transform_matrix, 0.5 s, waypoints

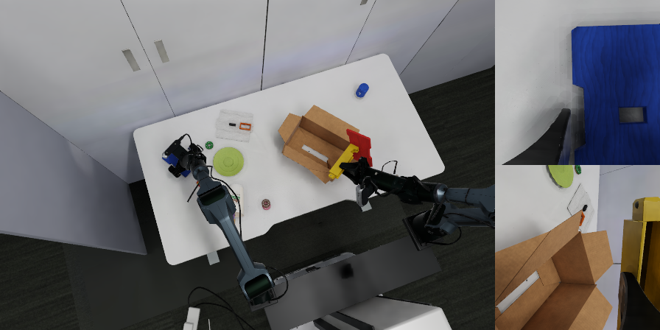R 254 -89 290, 67 56 -49, 53 11 84, 17. L 552 435 20, 42 27 -87, 53 -85 0, 96. Camera 48 321 1455, 26 -9 -96, -32 -95 0
right matrix: -0.524 0.526 0.669 0.254 0.822 0.108 0.559 -0.089 0.222 0.843 -0.489 0.290; gripper: 0.017
left matrix: 0.737 0.527 0.422 0.552 0.454 -0.850 0.267 0.435 0.500 -0.005 -0.866 0.020; gripper: 0.096

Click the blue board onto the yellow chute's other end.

right gripper: 0.000
left matrix: 0.728 0.537 0.426 0.558 0.465 -0.844 0.268 0.440 0.504 0.003 -0.864 0.012; gripper: 0.097
